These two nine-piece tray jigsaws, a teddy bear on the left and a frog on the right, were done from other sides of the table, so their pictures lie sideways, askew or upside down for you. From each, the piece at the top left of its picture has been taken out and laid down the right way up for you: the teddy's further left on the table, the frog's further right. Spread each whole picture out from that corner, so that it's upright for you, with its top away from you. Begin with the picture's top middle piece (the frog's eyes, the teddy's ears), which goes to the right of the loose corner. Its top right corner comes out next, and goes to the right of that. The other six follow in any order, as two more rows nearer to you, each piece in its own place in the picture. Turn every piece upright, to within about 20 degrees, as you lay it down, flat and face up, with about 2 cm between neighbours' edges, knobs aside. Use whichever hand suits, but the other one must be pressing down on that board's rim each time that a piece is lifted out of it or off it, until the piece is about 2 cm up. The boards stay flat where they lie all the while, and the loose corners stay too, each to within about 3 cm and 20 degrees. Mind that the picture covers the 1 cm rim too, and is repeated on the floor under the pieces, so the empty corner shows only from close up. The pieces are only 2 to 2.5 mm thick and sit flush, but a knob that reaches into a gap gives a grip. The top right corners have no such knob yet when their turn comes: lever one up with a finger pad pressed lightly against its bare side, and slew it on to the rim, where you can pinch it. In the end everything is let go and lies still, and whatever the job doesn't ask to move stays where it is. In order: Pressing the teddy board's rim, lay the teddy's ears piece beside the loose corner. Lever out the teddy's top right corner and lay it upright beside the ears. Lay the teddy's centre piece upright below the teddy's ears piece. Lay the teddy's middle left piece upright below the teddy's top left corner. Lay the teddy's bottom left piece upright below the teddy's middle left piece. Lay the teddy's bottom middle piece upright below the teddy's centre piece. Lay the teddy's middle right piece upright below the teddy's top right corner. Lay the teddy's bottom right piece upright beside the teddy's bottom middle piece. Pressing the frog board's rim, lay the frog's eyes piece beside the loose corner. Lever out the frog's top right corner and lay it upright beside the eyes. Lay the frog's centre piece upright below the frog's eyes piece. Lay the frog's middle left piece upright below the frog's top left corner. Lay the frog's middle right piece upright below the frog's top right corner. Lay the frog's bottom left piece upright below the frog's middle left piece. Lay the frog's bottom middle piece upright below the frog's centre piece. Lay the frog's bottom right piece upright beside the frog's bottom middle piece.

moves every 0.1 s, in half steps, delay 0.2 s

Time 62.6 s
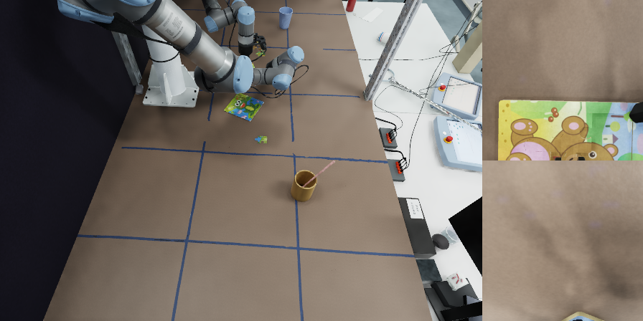C554 R524746566450575543435500424000 L508745579500600500523500403019

R499508492
R499508492
R500508494
R500508494
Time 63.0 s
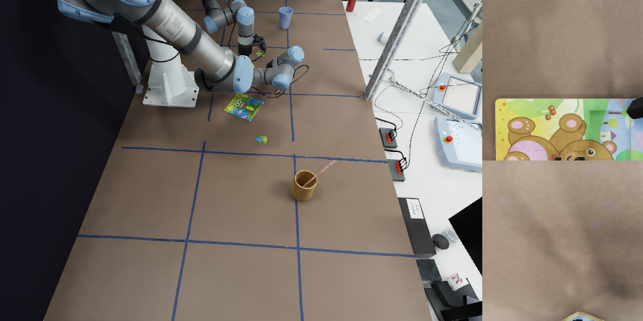C554 R524746566450575543435500424000 L507746578500600500521500402019

R499508492
R499508492
R499508492 L502504502
R499508492 L502510502
R499508492 L502512502
R499508492 L502512502
R500508494 L502508502
R500508494 L500506502
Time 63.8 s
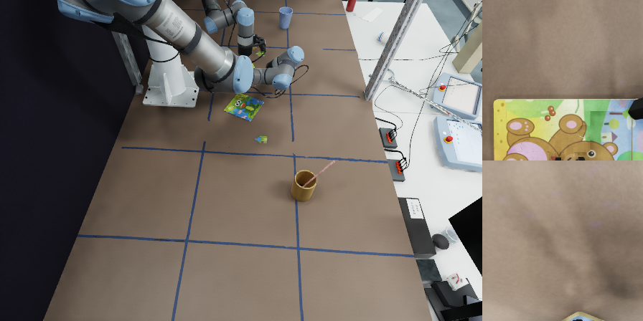C554 R524746566450575543435500424000 L508747578500600500521500402019

R500508494
R499508492
R499508492 L500500500500500500481
R499508492 L498500500500500500481
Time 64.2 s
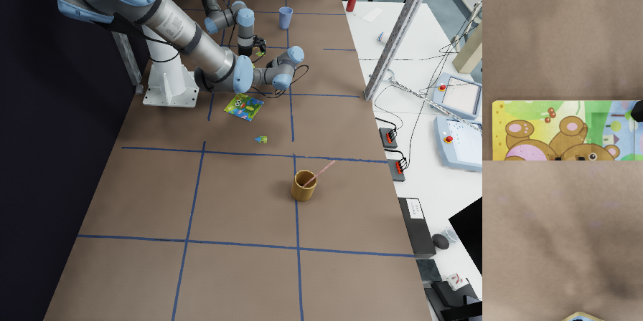C554 R524746566450575543435500424000 L508747578500600500521500402019

R499508492 L498500500500500500481
R500508494
R499508492 L498500500500500500490
R499508492 L498500500500500500490
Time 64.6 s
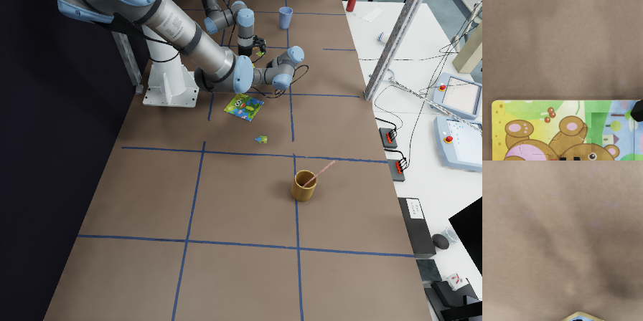C554 R524746566450575543435500424000 L508747578500600500521500402010

R499508492 L498494500500500500490
R499508492 L498490500
R499508492 L498464500
R499508492 L500438500
R499508492 L503430510
R500508494 L505430522
R500508494 L505448522
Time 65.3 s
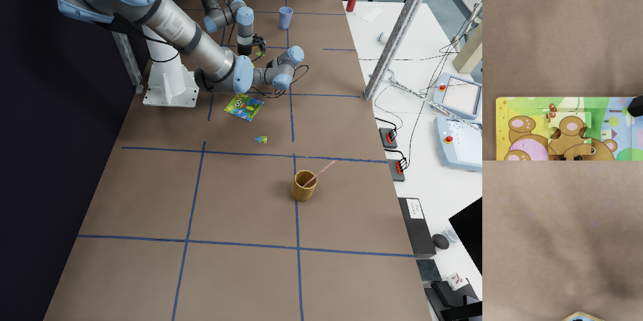C554 R524746566450575543435500424000 L507744578500600500521500402010

R499508492 L505464518
R499508492 L503478510
R499508492 L502488506
R499508492 L502492502
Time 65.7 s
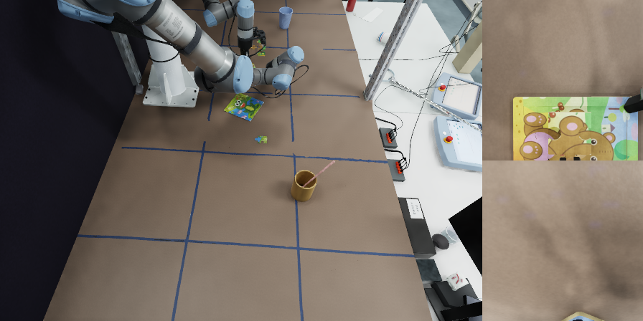C554 R524746566450575543435500424000 L507738580500600500521500402010

R499508492 L502496502
R499508492 L502496500
R499508492
R499508492
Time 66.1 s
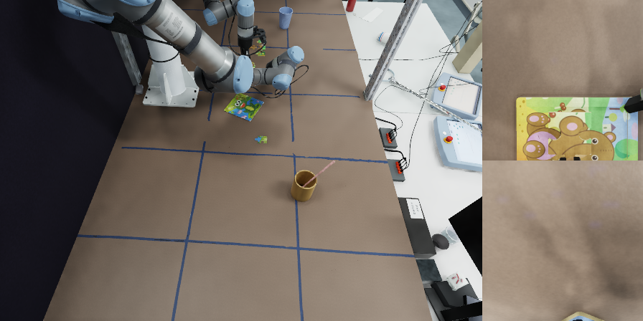C554 R524746566450575543435500424000 L508737581500600500521500402010

R500508494 L502502504500496500490
R500508494 L505506516500490500490
R499508492 L512512535500478500490
R499508492 L520520561500464500490
R499508492 L528526586500450500490
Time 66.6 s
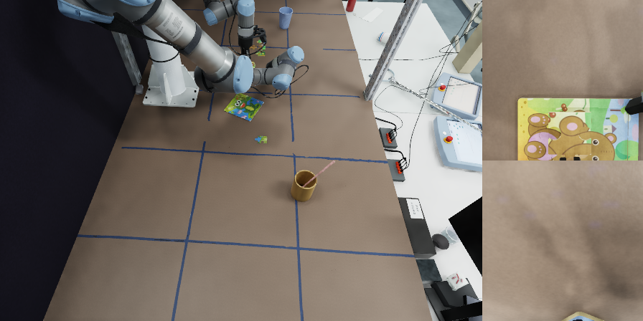C554 R524746566450575543435500424000 L508737582500600500523500403010

R499508492 L531532610500436500490
R499508492 L535536632500424500490
R500508494 L536536650500414500490
R499508492 L537536664502408500490
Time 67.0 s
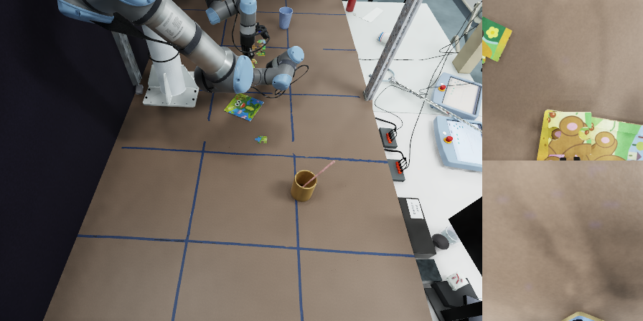C554 R524746566450575543435500424000 L511739591500600500541500409010

R499508492 L534532674502402500490
R499508492 L530528680500400500490
R499508492 L524524681500402500490
R499508492 L518518675500404500490
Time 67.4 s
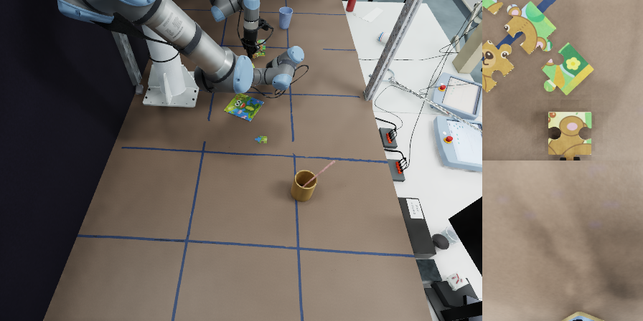C554 R524746566450575543435500424000 L516743610500600500571500430010

R500508494 L513514666500410500490
R500508494 L506510652500418500490
R499508492 L503506632500428500490
R499508492 L501504610500442500490
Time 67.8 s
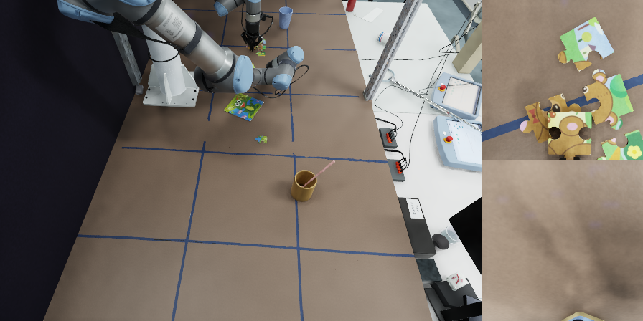C554 R524746566450575543435500424000 L518745630500600500593500463010

R499508492 L499502580500456500490
R499508492 L499502552500472500490
R499508492 L498502532500484500490
R499508492 L499502516500492500490
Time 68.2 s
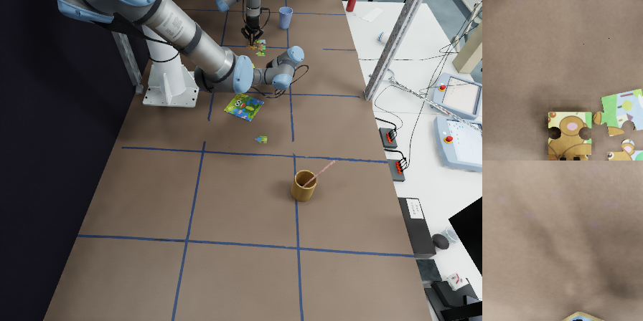C554 R524746566450575543435500424000 L518746644500600500599500488010

R500508494 L499504510
R500508494 L500504504
R499508492 L500504504
R499508492
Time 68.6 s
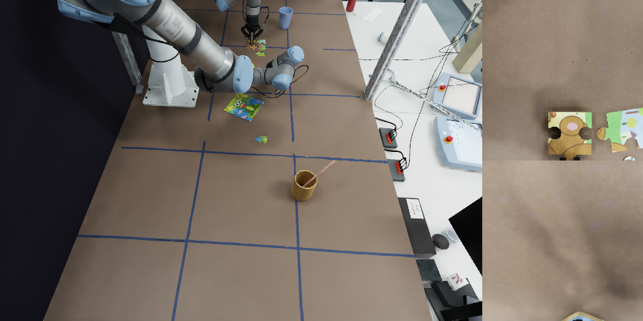C554 R524746566450575543435500424000 L518746647500600500600500493010

R499508492
R499508492
R500508494
R499508492
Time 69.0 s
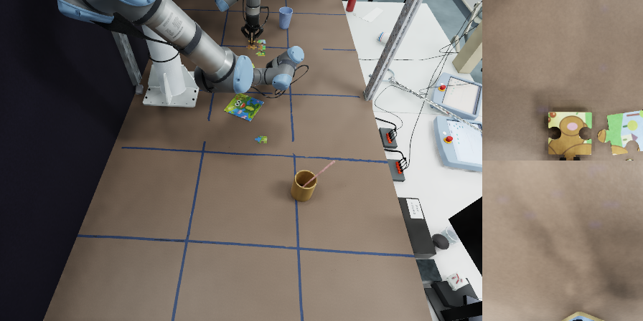C554 R524746566450575543435500424000 L518746647500600500600500494010

R499508492
R499508492 L500502498
R499508492 L500504498
R499508492 L500506498
R500508494 L500508498
R499508492 L500506496500500500514
R499508492 L500504498500500500509
R499508492 L500500498500500500509
R499508492 L500498498500500500509
R499508492 L500480498500500500505
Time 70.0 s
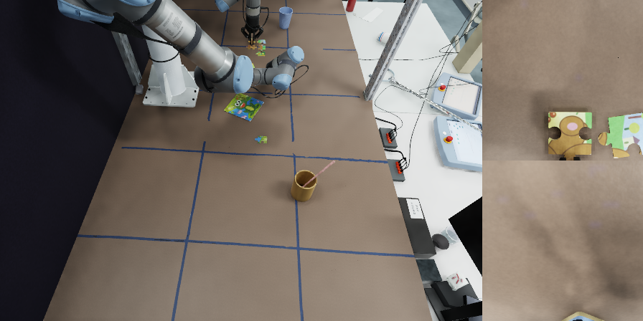C554 R524746566450575543435500424000 L518747647500600500600500494012

R500508494 L500462498
R499508492 L499444480
R499508492 L498432466
R499508492 L498446468
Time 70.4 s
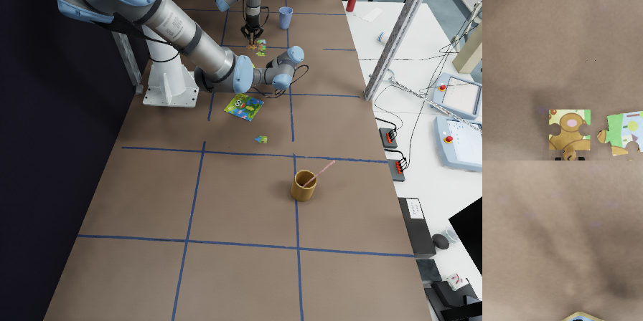C554 R524746566450575543435500424000 L518745647500600501600500494019

R499508492 L498460474
R499508492 L499476482
R500508494 L499486490
R500508494 L500492494
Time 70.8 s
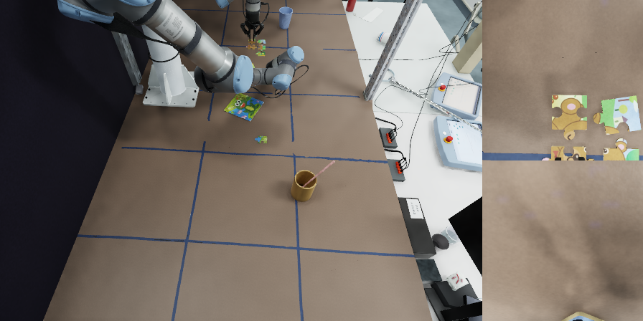C554 R524746566450575543435500424000 L518739644500600501600500494019

R499508492 L500494496
R499508492 L500496498
R499508492
R499508492
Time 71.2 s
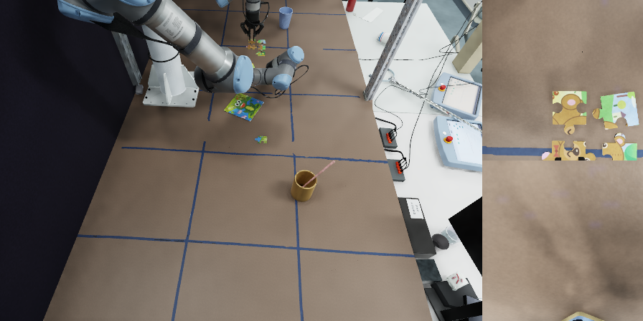C554 R524746566450575543435500424000 L518738643500600501600500494019

R499508492
R499508492
R500508494
R500508494 L504508476500496500500
R500508494 L510526411500488500500
R499508492 L512544319500474500500
R499508492 L504556227502462500500
R499508492 L500546259500468500500
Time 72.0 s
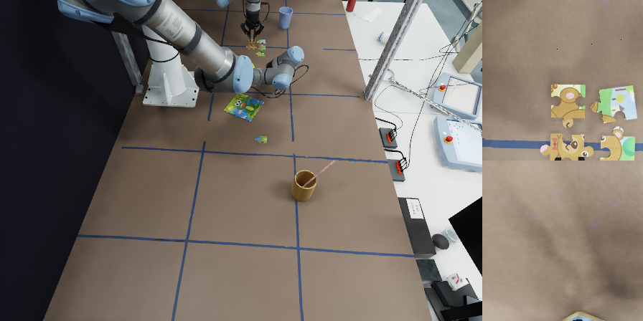C554 R524746566450575543435500424000 L519738639500600500600500496019

R499508492 L483538218500464500500
R499508492 L482524293500474500500
R499508492 L471516279500472500500
R500508494 L470508312500476500500
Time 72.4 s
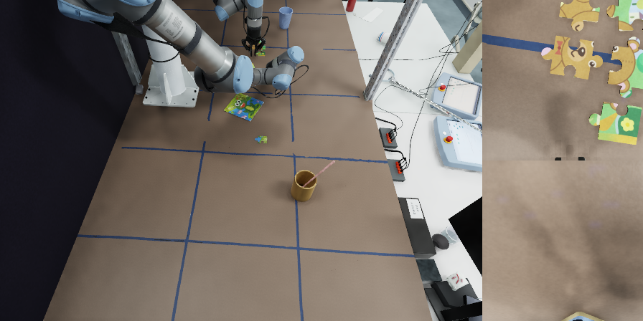C554 R524746566450575543435500424000 L519744609500600500600500510019

R499508492 L475506359500482500500
R499508492 L482502407500488500500
R499508492 L489502449500492500500
R500508494 L492502474
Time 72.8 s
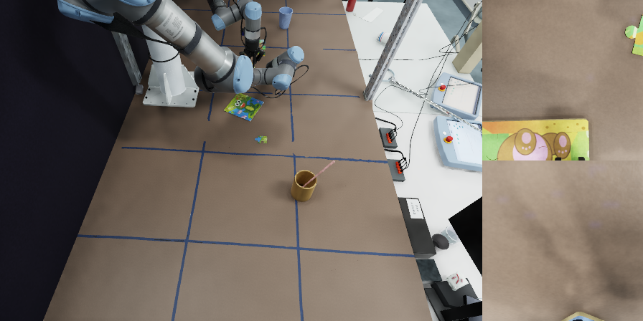C554 R524746566450575543435500424000 L516745587500600500598500519019

R499508492 L495502488
R499508492 L498502494
R499508492
R499508492
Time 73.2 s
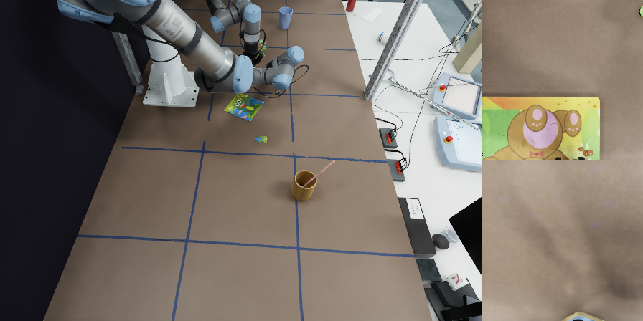C554 R524746566450575543435500424000 L515745582500600500598500522019

R499508492
R499508492
R499508492
R499508492 L500506504
R500508494 L498512504
R500508494 L498514504
R499508492 L498514504
R499508492 L500510502
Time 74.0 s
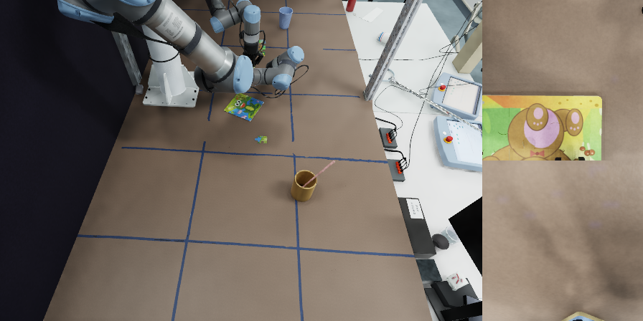C554 R524746566450575543435500424000 L515746582500600500597500522019

R499508492 L500506502
R499508492
R499508492
R499508492 L500500500500500500481
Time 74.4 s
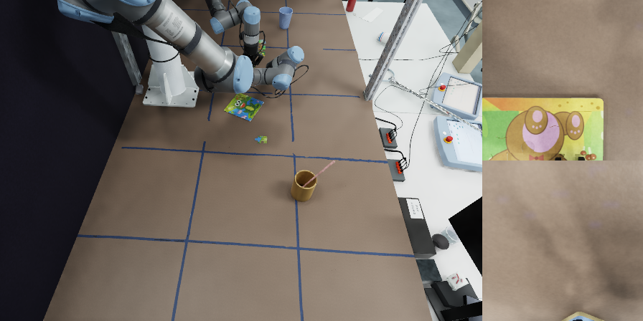C554 R524746566450575543435500424000 L515747582500600500598500522019

R499508492 L500500498500500500481
R500508494 L500500498500500500481
R499508492
R499508492 L500500498500500500490
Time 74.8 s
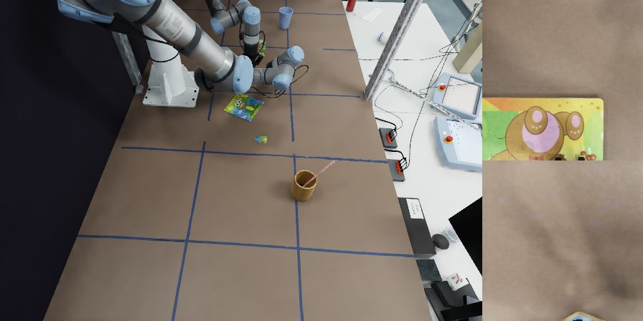C554 R524746566450575543435500424000 L515747582500600500598500522014

R499508492 L500500498500500500490
R499508492 L500496498500500500490
R499508492 L500490500
R500508494 L500464500
R500508494 L500438500
R499508492 L501424516
R499508492 L500418532
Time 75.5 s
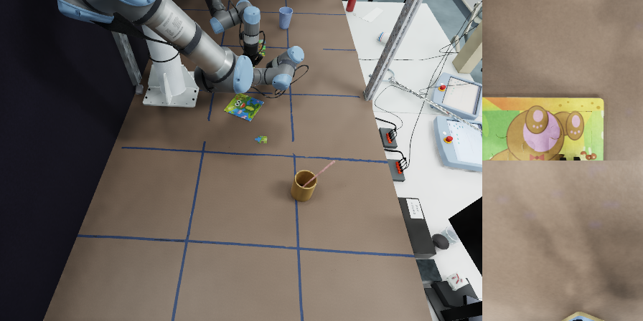C554 R524746566450575543435500424000 L515746582500600500598500522010

R499508492 L500436532
R499508492 L500456526
R499508492 L501474516
R499508492 L501484508
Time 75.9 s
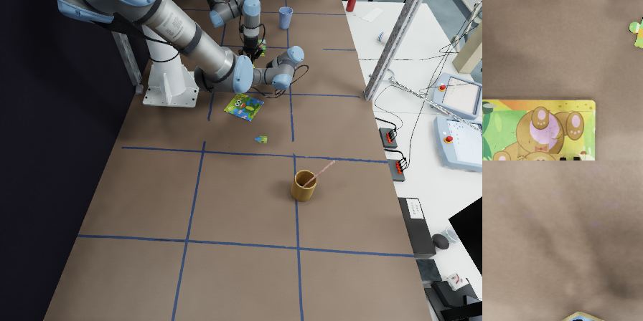C554 R524746566450575543435500424000 L515738584500600500598500522010

R499508492 L500492504
R499508492
R499508492
R500508494 L502504496
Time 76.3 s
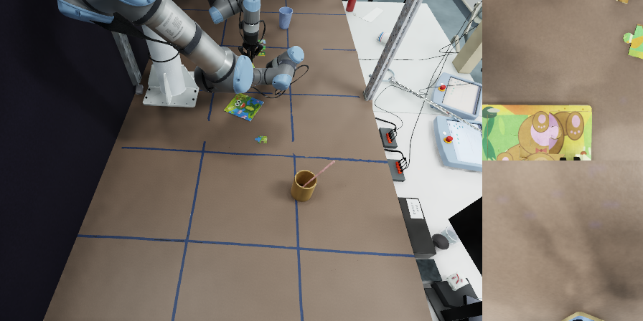C554 R524746566450575543435500424000 L515735586500600500598500522010

R500508494 L502504496
R499508492 L502504496
R499508492 L500504496
R499508492
R499508492
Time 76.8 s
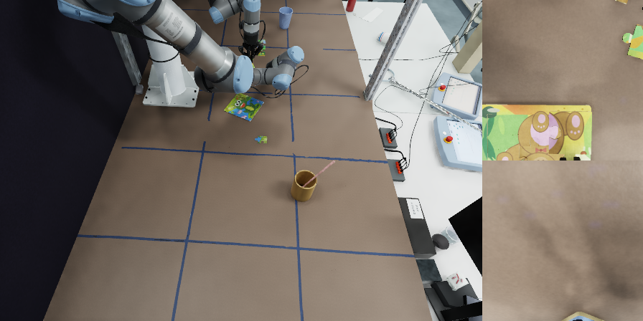C554 R524746566450575543435500424000 L515735586500600500598500522010

R499508492
R500508494 L498502506500498500490
R499508492 L501506520500490500490
R499508492 L505514542500478500490
R499508492 L507524570502464500490
R499508492 L508530596502450500490
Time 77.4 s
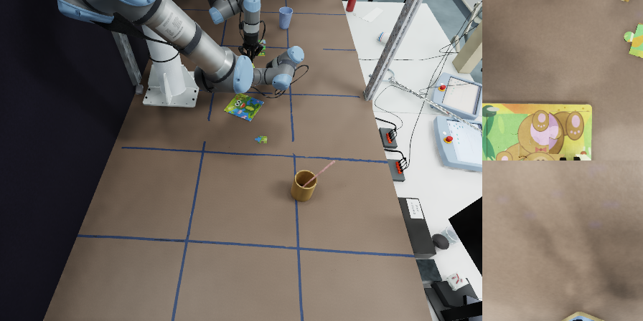C554 R524746566450575543435500424000 L515736586500600500597500523010

R499508492 L508534622500436500490
R500508494 L507536644500424500490
R499508492 L505536662500416500490
R499508492 L502536676500408500490
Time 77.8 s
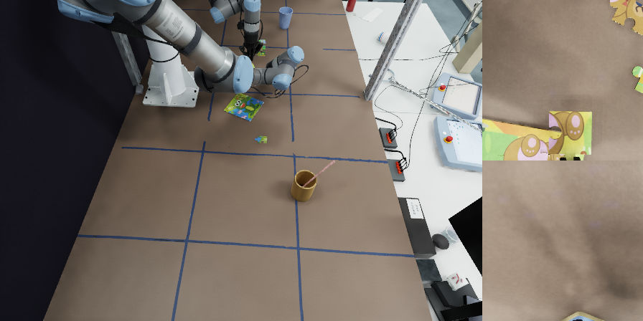C554 R524746566450575543435500424000 L516739597500600501591500541010

R499508492 L498532685500404500490
R499508492 L493526691500402500490
R499508492 L488520689500402500490
R500508494 L484512683500404500490
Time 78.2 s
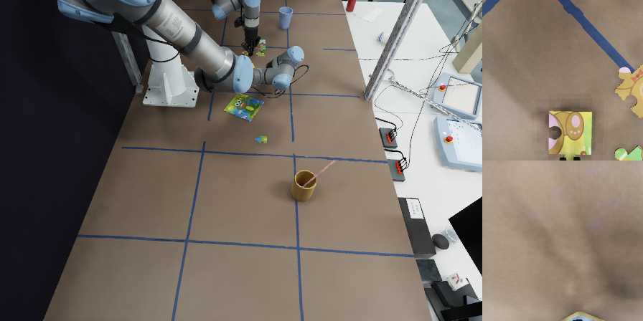C554 R524746566450575543435500424000 L516744617500600501570500571010

R500508494 L481506674500410500490
R499508492 L478500658498418500490
R499508492 L479496636498428500490
R499508492 L481494611498442500490
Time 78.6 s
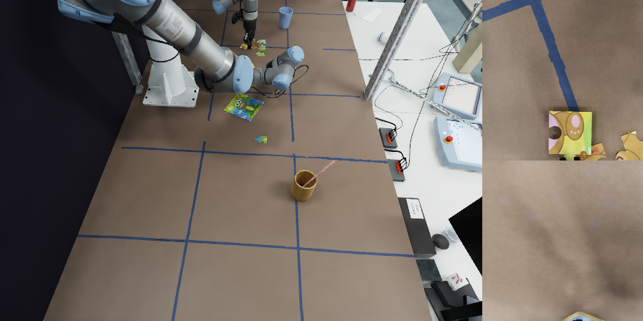C554 R524746566450575543435500424000 L514747639500600501537499593010

R499508492 L485494581500456500490
R499508492 L489494553500472500490
R499508492 L494496530500484500490
R500508494 L497496516500492500490
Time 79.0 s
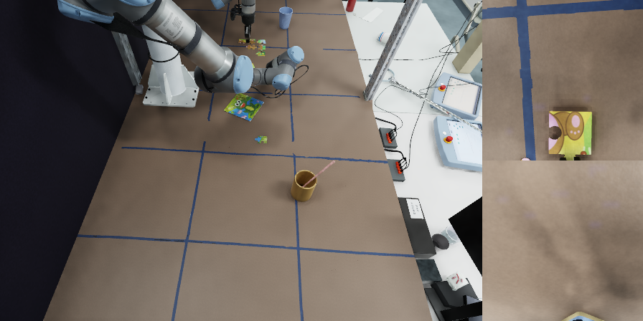C554 R524746566450575543435500424000 L512746653500600500512500599010

R499508492 L499496508
R499508492 L498496504
R499508492 L500496502
R499508492 L500496502
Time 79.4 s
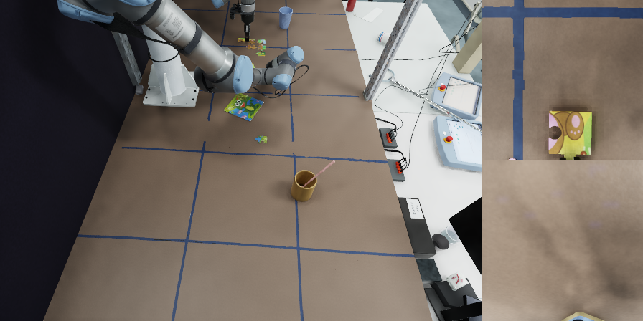C554 R524746566450575543435500424000 L511746655500600500507500600010

R499508492
R499508492
R500508494
R500508494
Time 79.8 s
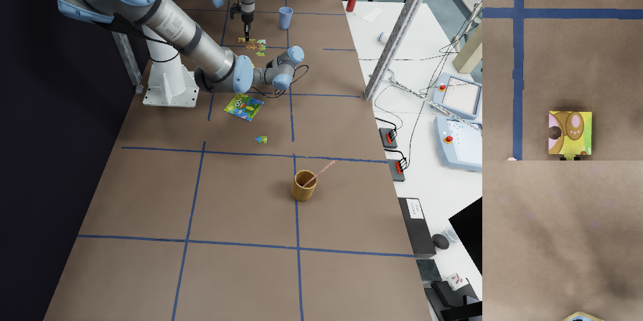C554 R524746566450575543435500424000 L511746656500600500506500600010

R499508492 L500504500
R499508492 L500508500
R499508492 L500510500
R499508492 L500510500
R499508492 L500508498500500500514
R499508492 L500506498500500500509
R499508492 L500504498500500500509
R499508492 L500500498500500500509
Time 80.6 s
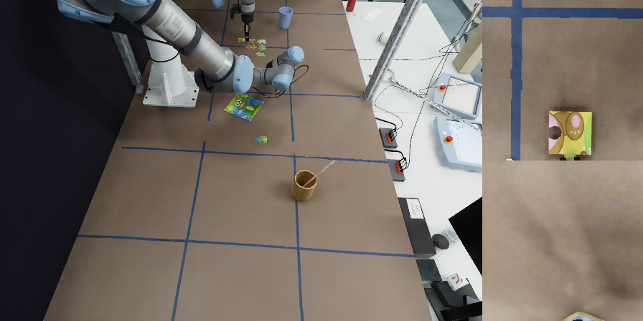C554 R524746566450575543435500424000 L511747656499600500506500600010

R500508494 L500480498500500500505
R499508492 L500462500
R499508492 L499444484
R499508492 L500432470
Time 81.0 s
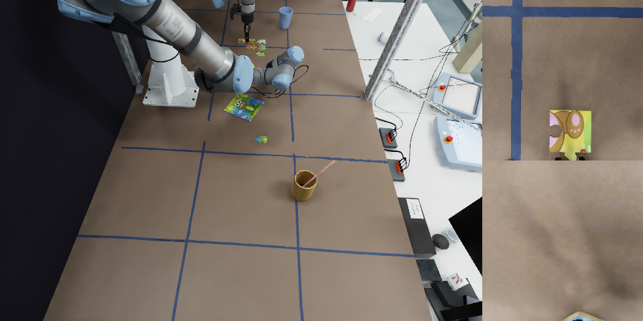C554 R524746566450575543435500424000 L511747656499600500506500600019

R499508492 L500444470
R499508492 L500460476
R499508492 L501476484
R499508492 L499486492
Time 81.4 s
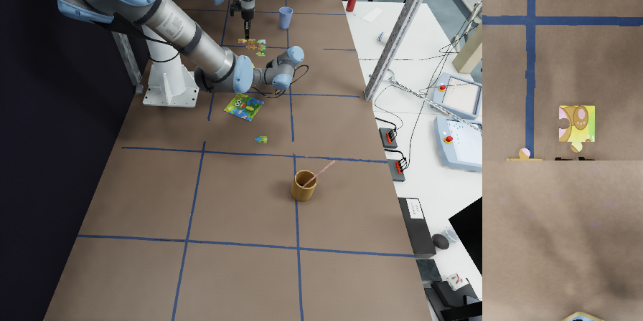C554 R524746566450575543435500424000 L511740653499600500506500600019

R499508492 L500492496
R500508494 L500494498
R499508492
R499508492
